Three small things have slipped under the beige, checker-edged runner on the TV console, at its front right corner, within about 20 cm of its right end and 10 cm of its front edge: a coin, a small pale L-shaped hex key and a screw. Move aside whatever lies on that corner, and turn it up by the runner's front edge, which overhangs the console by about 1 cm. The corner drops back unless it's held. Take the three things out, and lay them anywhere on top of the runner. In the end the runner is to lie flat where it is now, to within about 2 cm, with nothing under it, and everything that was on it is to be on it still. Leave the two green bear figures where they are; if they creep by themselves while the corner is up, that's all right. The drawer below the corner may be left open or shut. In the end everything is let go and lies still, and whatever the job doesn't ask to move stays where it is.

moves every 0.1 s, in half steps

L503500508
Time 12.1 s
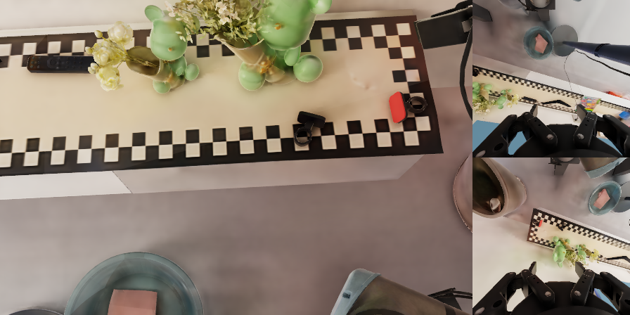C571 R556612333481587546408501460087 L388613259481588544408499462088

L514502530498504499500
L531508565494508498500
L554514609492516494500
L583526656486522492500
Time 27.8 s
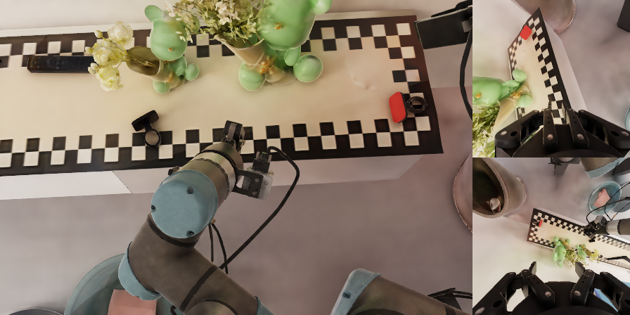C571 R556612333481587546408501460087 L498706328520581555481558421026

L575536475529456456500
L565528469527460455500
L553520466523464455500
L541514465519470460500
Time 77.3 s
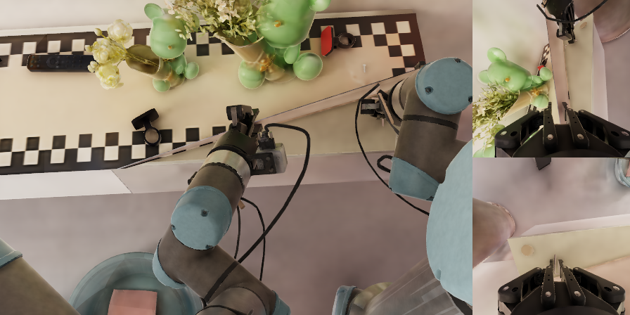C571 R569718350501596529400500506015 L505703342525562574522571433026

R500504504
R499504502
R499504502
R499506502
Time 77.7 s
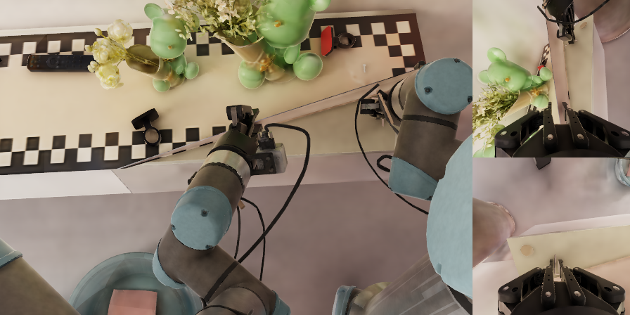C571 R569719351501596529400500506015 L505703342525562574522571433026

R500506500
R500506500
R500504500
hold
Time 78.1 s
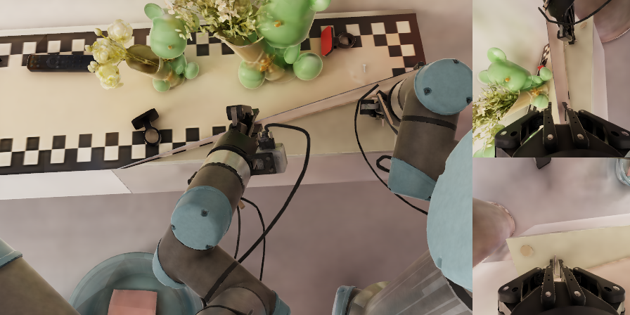C571 R569720351501596529400500506015 L505703342525562574522571433026

hold
hold
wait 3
R500500500500500500485
R500500500500500500485
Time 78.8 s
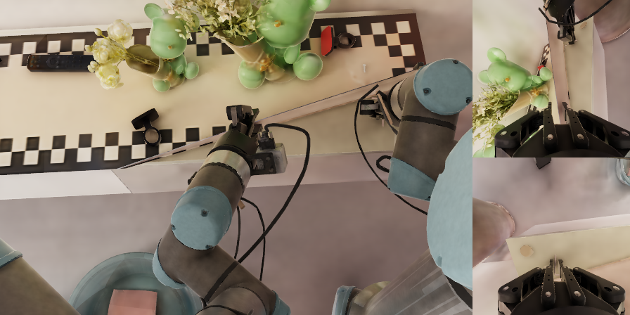C571 R569720351502596529400500506015 L505703342525562574522571433026

R500500500500500500485
hold
R500500500500500500493
hold
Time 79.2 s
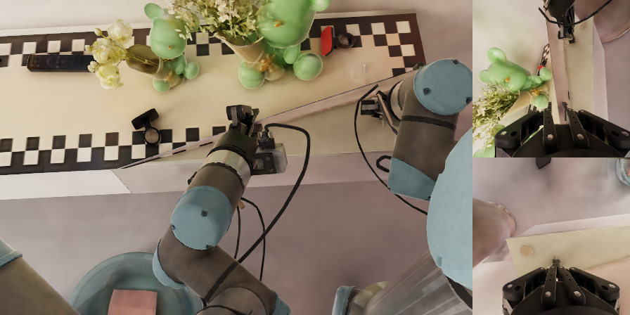C571 R569720351502596529400500506002 L505703342525562574522571433026

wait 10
R500492496
R501484492
R501460481
R501438472
R503412462
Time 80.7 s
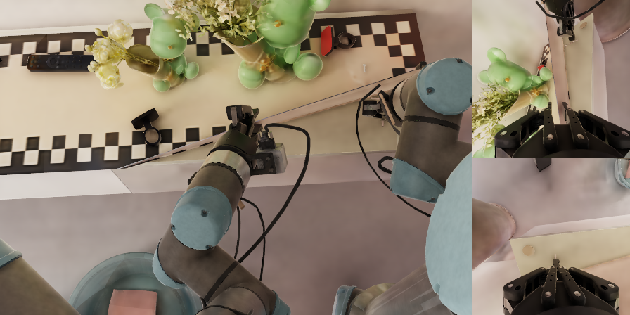C571 R569716349502596529400500505000 L505703342525562574522571433026

R503392451
R503376451
R503366451
R500358463
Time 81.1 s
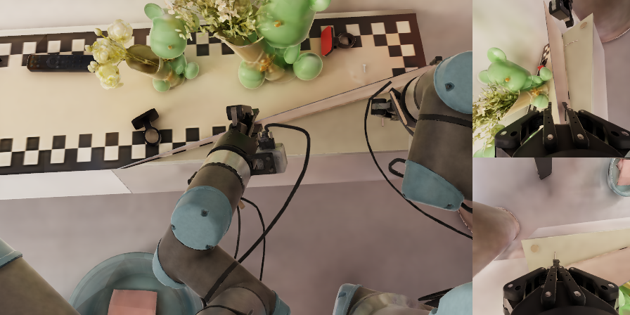C571 R569702343501596529400500505000 L505703342525562574522571433026

R500352474
R498348488
R496348500
R494346508
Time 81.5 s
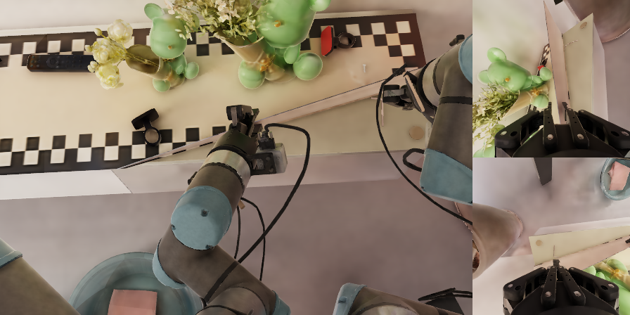C571 R569685342501596529400500505000 L505703342525562574522571433026

R495346513
R495382511
R497418507
R498452504
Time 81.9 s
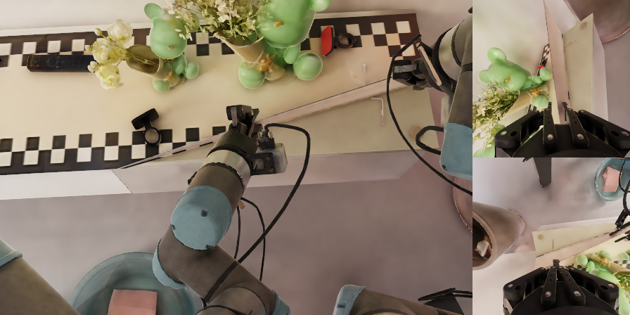C571 R568670343501596529400500505000 L505703342525562574522571433026

R499474502
R500488500
hold
R500506500
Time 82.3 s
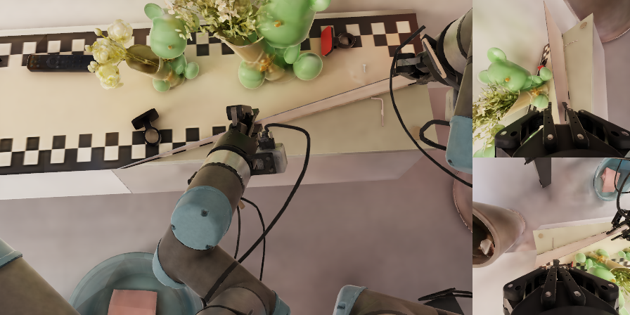C571 R568666343502596529400500506000 L505703342525562574522571433026

R500510500
R500510500
R500510500
R500508500
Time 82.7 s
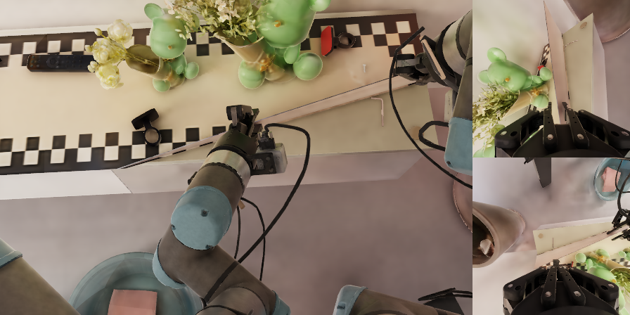C571 R568667343502596530400500506000 L505703342525562574522571433026

R500504500
hold
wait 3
R501506503
R504528512
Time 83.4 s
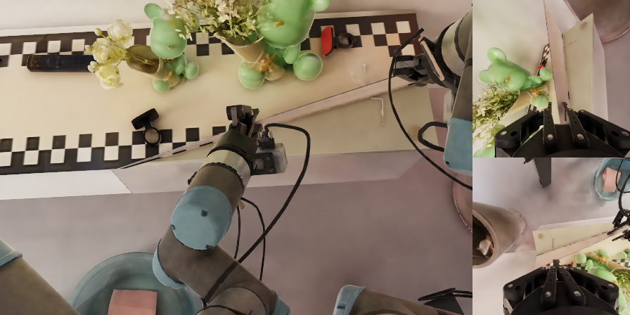C571 R568668343502596529400500506000 L505703342525562574522571433026

R505562524
R508602534
R508638538
R507666535
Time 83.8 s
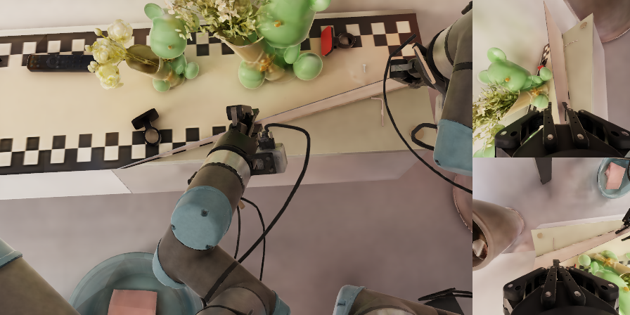C571 R569678347502596529400500506000 L505703342525562574522571433026

R503682525
R500688511
R497680497
R494662484
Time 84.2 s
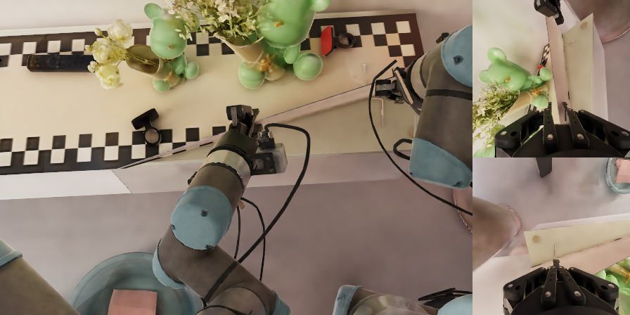C571 R569700349501596529400500505000 L505703342525562574522571433026

R492634477
R492600477
R494564482
R496538490
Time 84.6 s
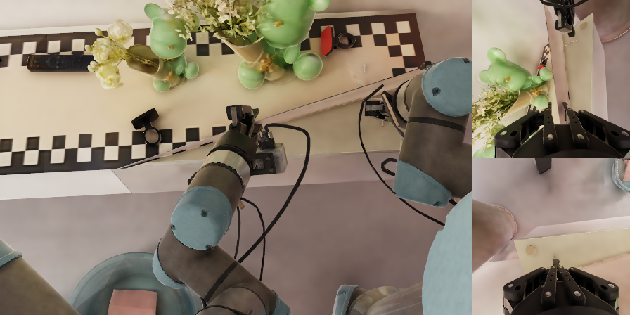C571 R569713347501596529400500505000 L505703342525562574522571433026

R498520495
R499510497
R501504498
hold
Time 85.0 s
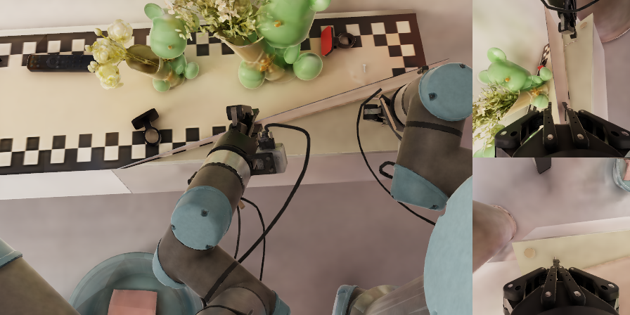C571 R568715347501596529400500505000 L505703342525562574522571433026

hold
hold
hold
R500502504500500500514
R501506509500500500513
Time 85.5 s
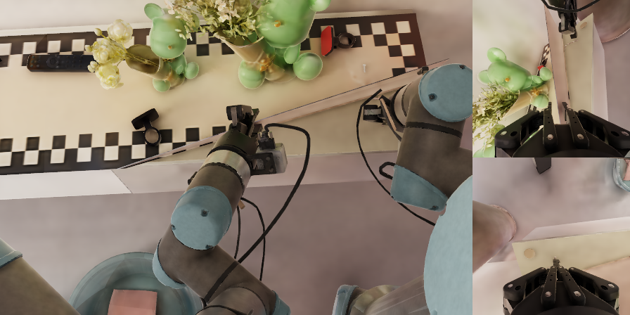C571 R569716347501596529400500506000 L505703342525562574522571433026

R500506511500500500513
R501506513500500500513
R500506515500500500505
R498508514
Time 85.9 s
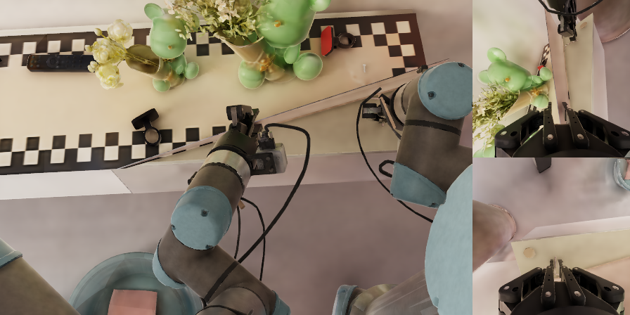C571 R569716348501596529400500506013 L505703342525562574522571433026

R498508514
R499508513
R499506513
R500506511
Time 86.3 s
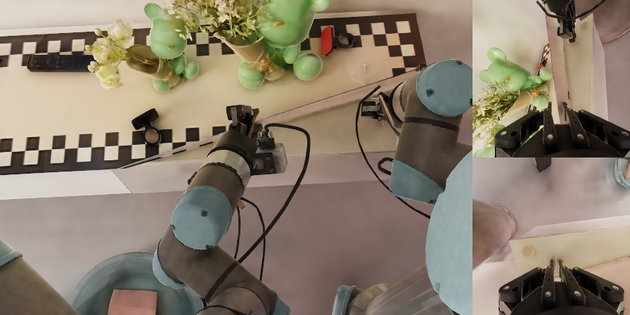C571 R569718349501596529400500506013 L505703342525562574522571433026

R500504511
R501504509
R499502508
R499502508
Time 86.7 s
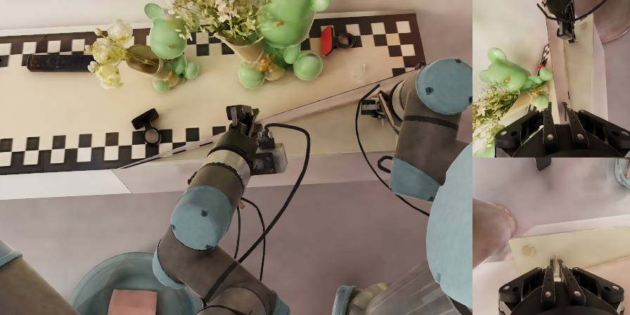C571 R569718350501596529400500506013 L505703342525562574522571433026

R499504508
R499504508
R499504508
R499504508
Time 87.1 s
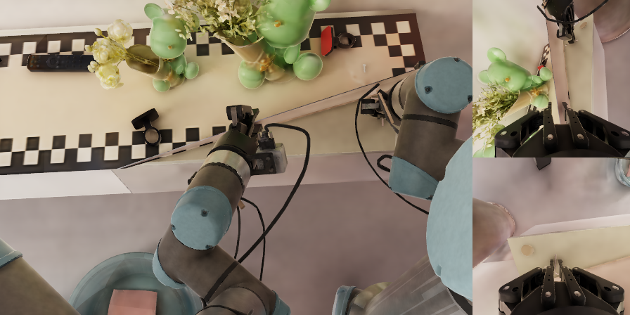C571 R569719351501596529400500506013 L505703342525562574522571433026

R500504506
R500504504
R498504504
R498504504
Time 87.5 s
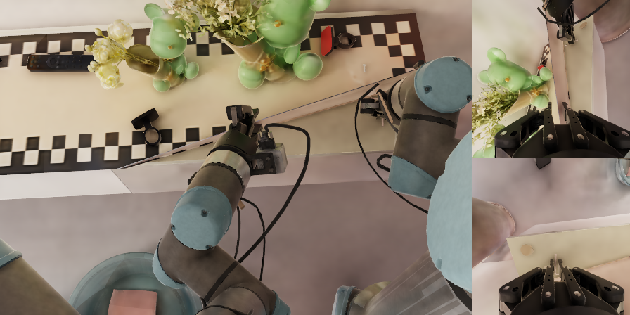C571 R569719351502596529400500506013 L505703342525562574522571433026

R499502502
R499502502
R499502502
hold
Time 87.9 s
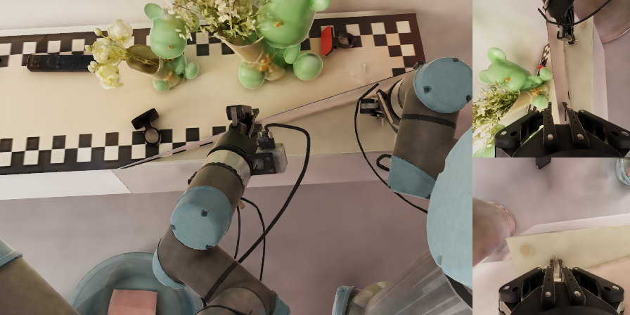C571 R569720351502596529400500506013 L505703342525562574522571433026

hold
hold
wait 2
R500502500500500500494
R500500500500500500494
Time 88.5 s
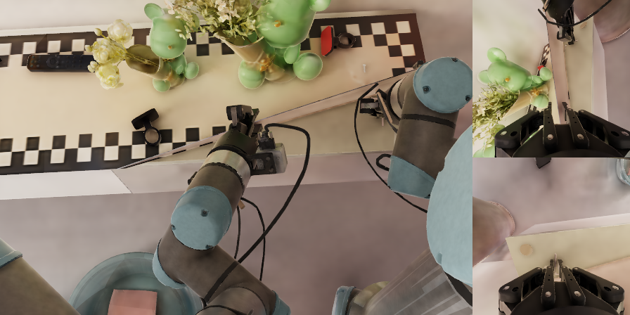C571 R569720352502596529400500506013 L505703342525562574522571433026

R500500500500500500487
R500500500500500500487
R499500497500500500490
R499500497500500500493
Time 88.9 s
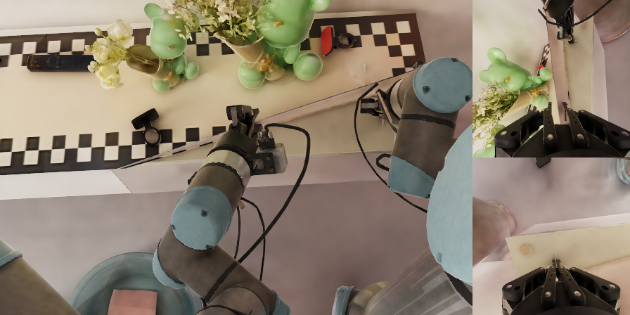C571 R569720352502596529400500506003 L505703342525562574522571433026

R499500497
R500500500
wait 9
R500498500
hold
R501492498
R500488496
R501482492
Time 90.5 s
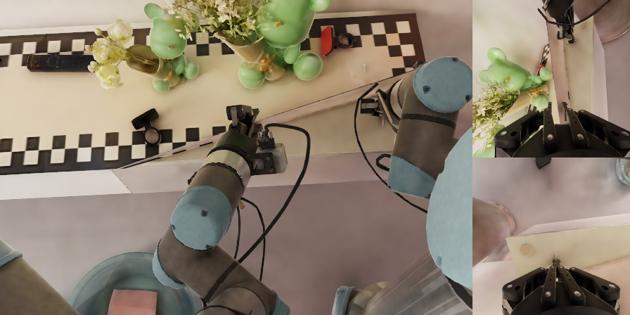C571 R569720351502596529400500506003 L505703342525562574522571433026

R501478487
R503482488
R501486492
R502492494
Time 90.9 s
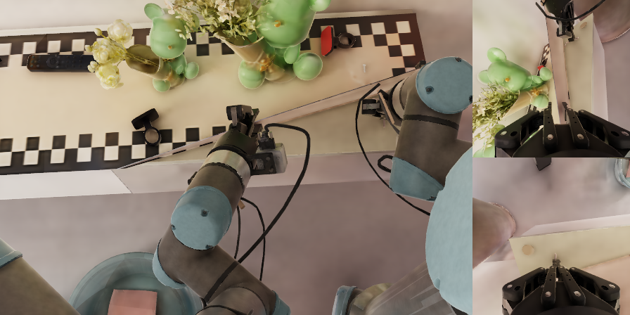C571 R569717350502596529400500506003 L505703342525562574522571433026

R501496498
hold
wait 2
R500482494
R501466487
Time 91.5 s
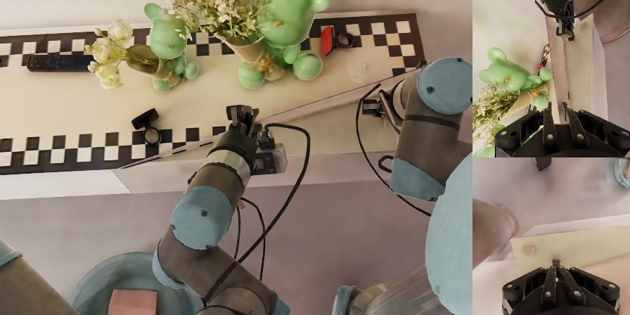C571 R569717350502596529400500506003 L505703342525562574522571433026

R503436473
R503410462
R502388458
R501374457
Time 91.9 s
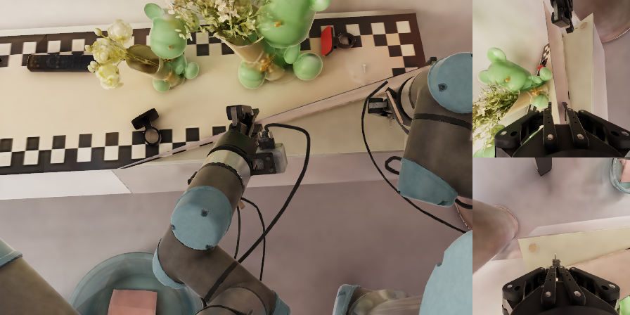C571 R569707346502596529400500506003 L505703342525562574522571433026

R499362465
R497354475
R496348488
R496344498
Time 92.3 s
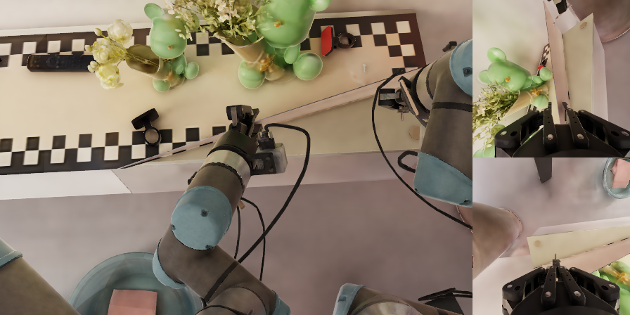C571 R569692343502596529400500506003 L505703342525562574522571433026

R494342508
R493340512
R494378510
R495416507
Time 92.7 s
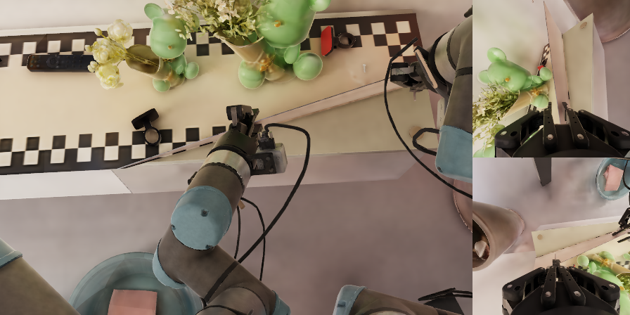C571 R568672344501596529400500506003 L505703342525562574522571433026

R498452506
R498476504
R499490502
hold
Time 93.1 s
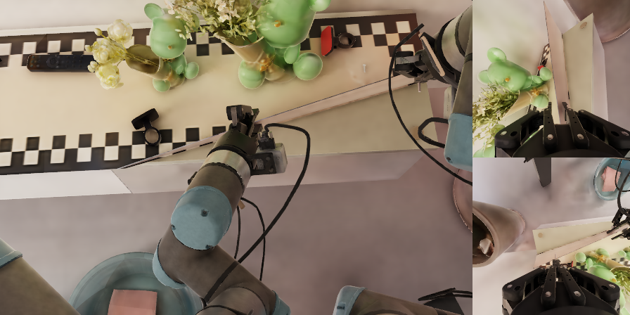C571 R568667344502596529400500506003 L505703342525562574522571433026

R500506500
R500508500
R500510500
R500510500
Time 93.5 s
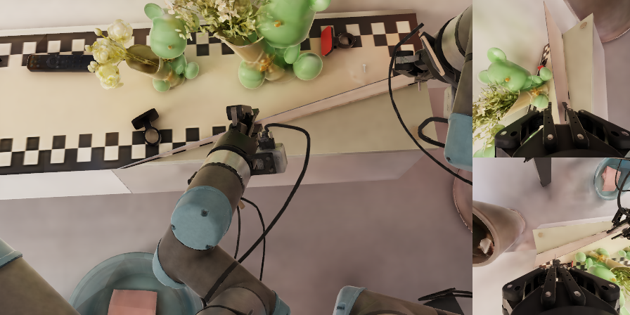C571 R568667344502595530400500506003 L505703342525562574522571433026

R500508500
R500504500
hold
hold
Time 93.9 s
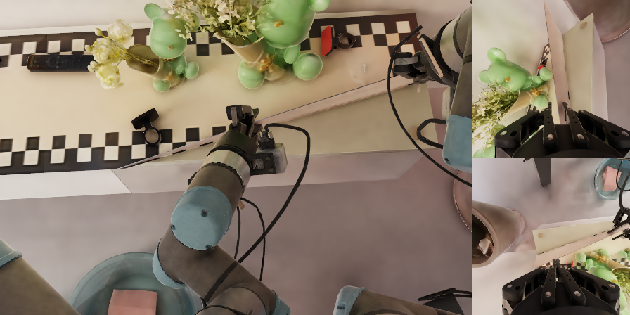C571 R568668344502596529400500506003 L505703342525562574522571433026

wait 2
R501500507
R505508530497500501497
R511522563
R516544602496500500497
R518572640494500500497
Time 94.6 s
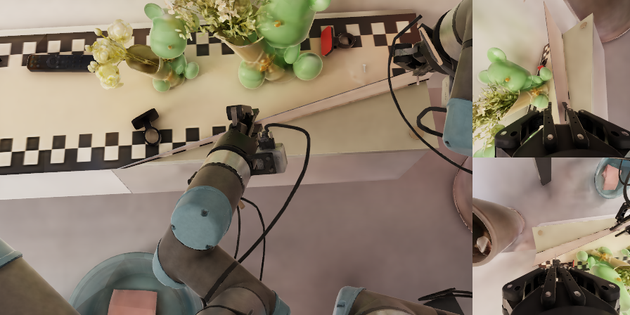C571 R569670351501596528400500506003 L505703342525562574522571433026

R519602668491500501497
R519634688491500501497
R515666694489500500497
R511638650491500501497
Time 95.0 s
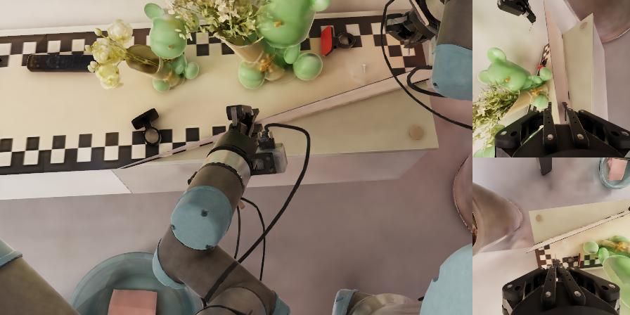C571 R571682369501597525400500506003 L505703342525562574522571433026

R506654641491500501497
R503664629494500500497
R500672621494500500497
R496666604494500500497
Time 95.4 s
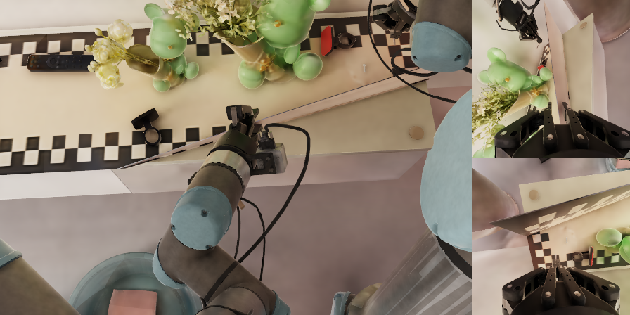C571 R572703388501598521400500506003 L505703342525562574522571433026

R496636578
R496594550
R497556529
R498530514
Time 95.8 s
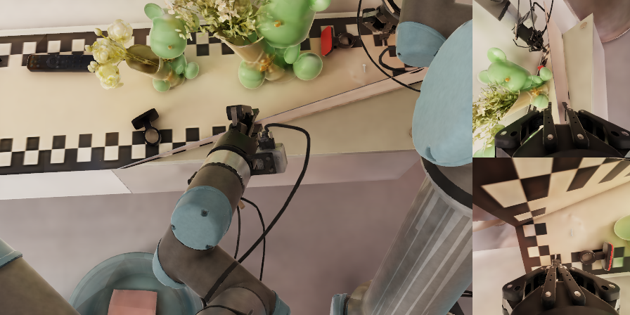C571 R572716395501598519400500506003 L505703342525562574522571433026

R500514506
R501504503
R500500500
hold
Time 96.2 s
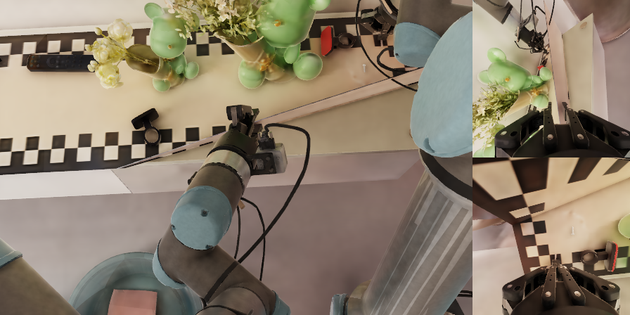C571 R571718396501598519400500506003 L505703342525562574522571433026

R501496498
R501496498
R501496498
R501496498
R501496498
R501496498
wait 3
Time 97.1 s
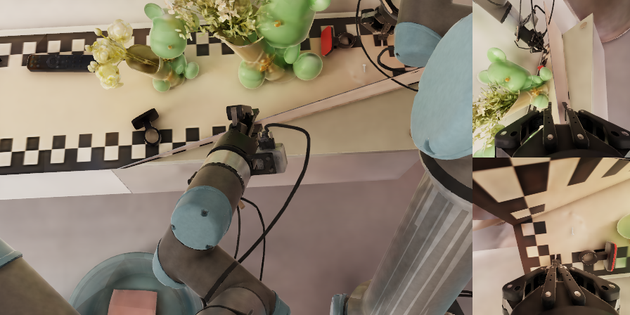C571 R572718396501598519400500506003 L505703342525562574522571433026

hold
hold
R500500500500500500514
R500500500500500500513
R500500500500500500513
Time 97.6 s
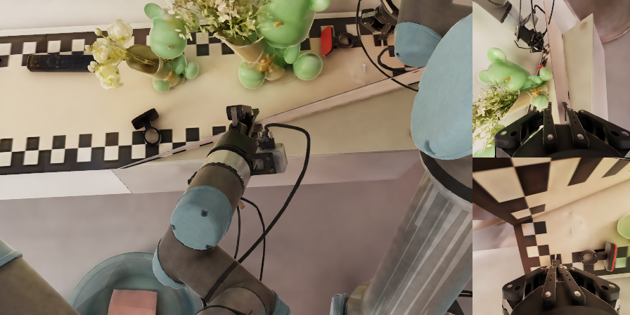C571 R572718396501598519400500506006 L505703342525562574522571433026

R500498500500500500513
R500498500500500500507
hold
R501474498
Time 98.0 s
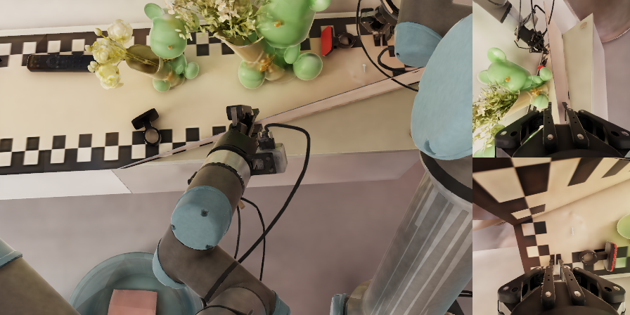C571 R572717396501598519400500506016 L505703342525562574522571433026

R502450496
R504408486500498500500
R507370479
R512352451500492500500
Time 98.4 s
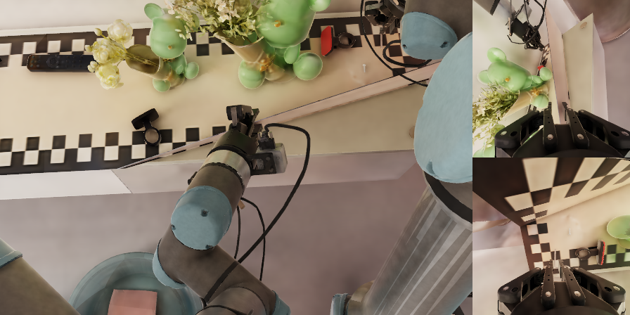C571 R572708394501598519400500505016 L505703342525562574522571433026

R517344427498486499500
R524350400498480499507
R519390413497482501507
R522398399497480501507
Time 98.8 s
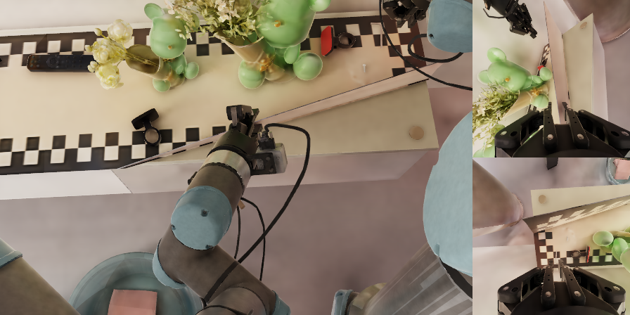C571 R574691385500598518400500498018 L505703342525562574522571433026

R524400389496478500510
R528394375496476500507
R531386363496474498507
R524412391496478498507
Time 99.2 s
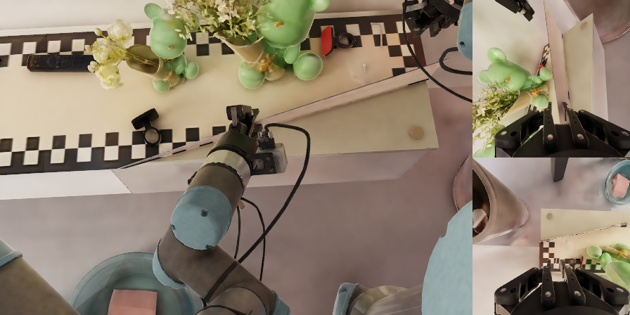C571 R578678371498599517401500489025 L505703342525562574522571433026

R525412387496478498506
R527410383496476498507
R530400371496474500505
R532390361496472500507
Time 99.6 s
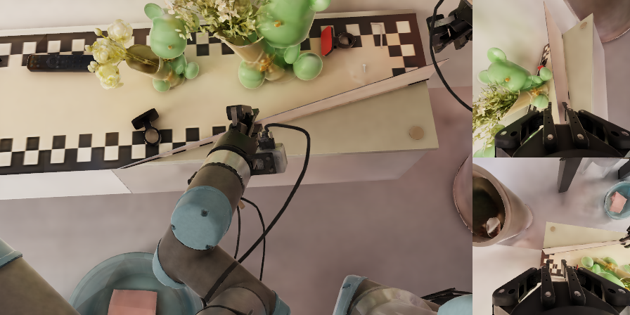C571 R581666357497599515402500479031 L505703342525562574522571433026

R524414391497478501507
R523412388497478501505
R516438420498484499500
R510456444498490499500
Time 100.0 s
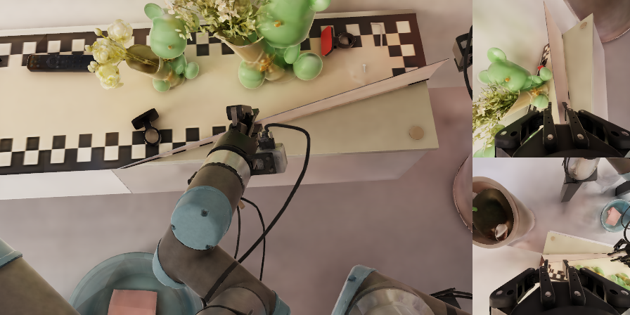C571 R584656344496599514405500470037 L505703342525562574522571433026

R507474468
R504486484
R503494493
R502496496
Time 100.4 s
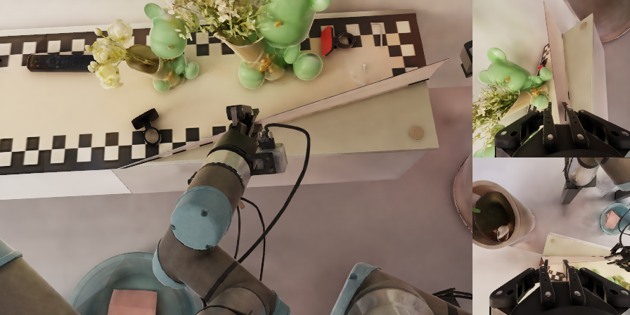C571 R585654341496599513405500469037 L505703342525562574522571433026

hold
hold
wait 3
R500510504
R505536513
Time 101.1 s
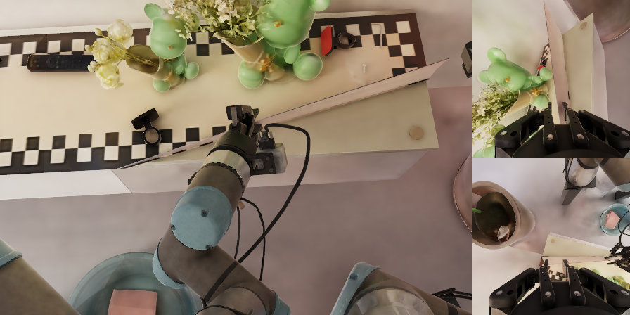C571 R585654341496599513405500469037 L505703342525562574522571433026

R512572524
R515618532
R517660537
R515694532
